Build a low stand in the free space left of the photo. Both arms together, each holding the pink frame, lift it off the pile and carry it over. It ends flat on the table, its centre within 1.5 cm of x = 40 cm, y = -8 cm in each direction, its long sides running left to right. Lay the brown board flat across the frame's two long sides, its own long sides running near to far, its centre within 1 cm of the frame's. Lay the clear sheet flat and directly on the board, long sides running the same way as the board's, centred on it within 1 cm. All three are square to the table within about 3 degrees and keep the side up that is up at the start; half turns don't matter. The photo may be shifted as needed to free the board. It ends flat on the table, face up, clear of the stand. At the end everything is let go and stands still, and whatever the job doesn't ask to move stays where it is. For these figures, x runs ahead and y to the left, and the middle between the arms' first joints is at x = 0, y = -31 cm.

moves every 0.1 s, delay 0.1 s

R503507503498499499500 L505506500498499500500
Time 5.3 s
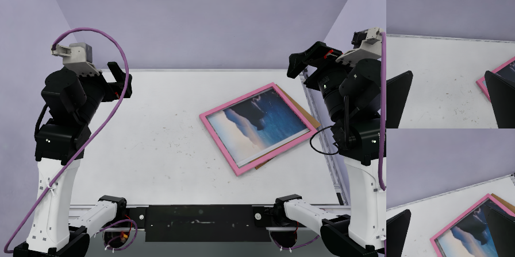C560 R575601364502503600595531497093 L444618365512513598597479491093

R506514506496498498500 L510511501497499499500
R511526511493496496500 L519522502493498499500
R515535514491494495500 L523530503491496498500
R512535513491492494500 L521530503491494498500
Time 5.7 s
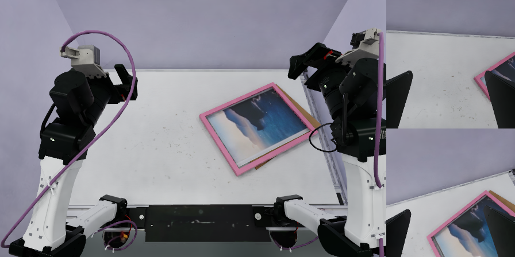C560 R578606366502508600595530496093 L449622365514517598597479489093

R510534513491490493493 L519532504490492498493
R508532513492488493493 L517532504490490498493
R510535516491488492495 L519532504490490498495
R512540519489488492500 L522535504489490498500
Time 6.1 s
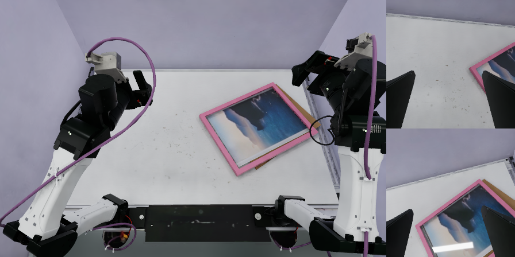C560 R583617370497519598597526498087 L459631366513527596597477494086

R512541520489488491500 L521536504489490498500
R512540519490488491500 L520535504489490498500
R513541517490488491494 L521536503489490498494
R515540517490488491494 L522535503489490497493
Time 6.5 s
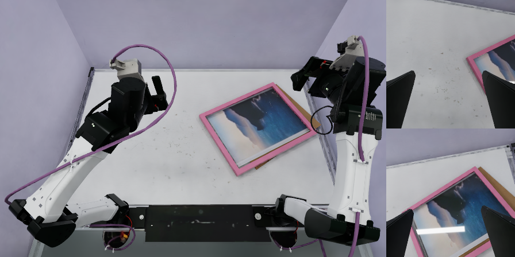C560 R588630376490531594598521503086 L468642367508538592597477501086

R516540517490489491495 L523535502489491497495
R516541517490489492500 L522534502490491497500
R516543516489489492500 L522532502490491497500
R517543515489489492500 L523531502490491497500
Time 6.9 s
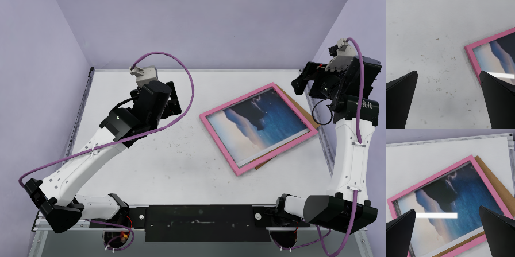C560 R593644382484544589598516510081 L478656367504550587597476510080

R518543515489489492493 L524530502490491497494
R518543515489489492493 L525527502491492497494
R518541514490490492495 L525523502492492496495
R518539515490490491500 L525522502492492496500
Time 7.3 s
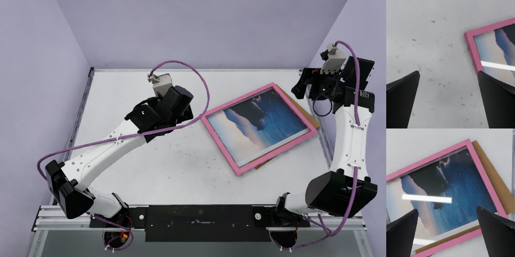C560 R598657386481555581598512515074 L486667368500560580596477516074

R519536515491490491500 L526523503492492496500
R520533515492489491500 L527524502492492497500
R522530517492490491494 L527525501491493497494
R522528517493490491494 L528526501490493497494
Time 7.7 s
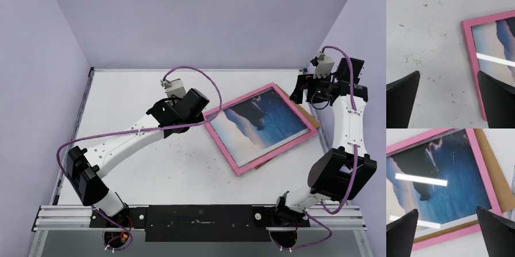C560 R602672391478567571597509522073 L494677369497567574594478524073

R521528517493490492495 L528526501490493496495
R522531516492490492500 L529527500489494496500
R524532516491491491500 L530528498489494496500
R526532516491491491500 L530528497489495497500
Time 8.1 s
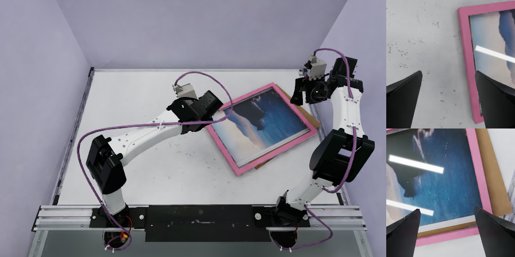C560 R607684396475574562595507530068 L503687370494574567592479532068

R526533515490491490494 L530528497488495497494
R526533514490491491494 L530529497488495497494
R526533513490492491500 L529529497488495497495
R521522507493494493500 L519519496491496498500
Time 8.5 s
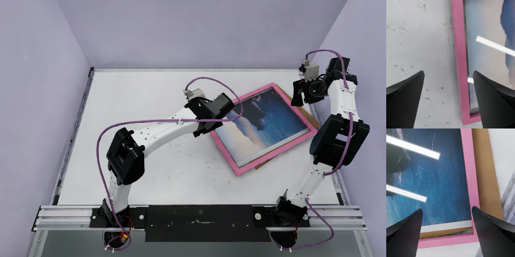C560 R612696402475582552593505537063 L513697371493581559590480538062

R519519505493495493500 L517516495491496499500
R518515504494495493500 L514513495492496499500
R519514507494495493500 L516512497493497498500
R517516505494495494500 L513515495493497500500
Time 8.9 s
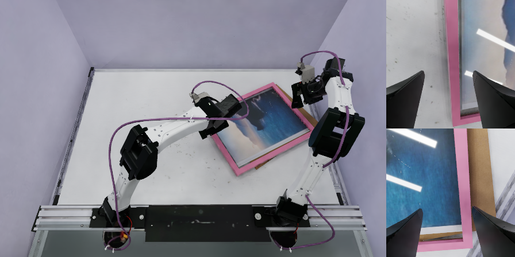C560 R616704406477587545591503542062 L520704371494585552588481543062

R515515502494496496500 L510513494493498500500
R512510500495497496500 L509507495495498500500
R511505500496497497500 L506505495495499500500
R511504500497497497500 L505503496496499500500
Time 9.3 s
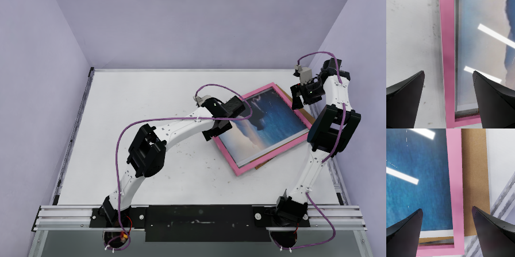C560 R619709407478589539590503544062 L523709371493588548588482545062

R510504501497497497500 L505504496496499500500
R510506500496498497500 L505505496496499501500
R510507500496498497500 L505506496496499501500
R509505499497498497500 L504504496496499501500
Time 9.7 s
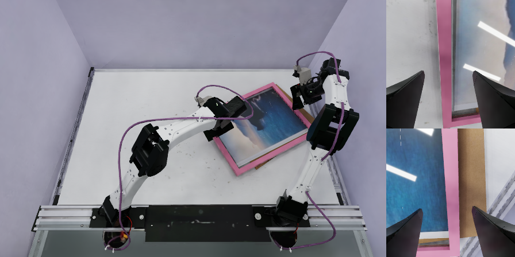C560 R620711408479590537589502546062 L525710371494589546587483546062

R507502498498498498500 L501502495497499501500
R506499498 L499499495
R506498498 L499498496
R506498498 L499498496
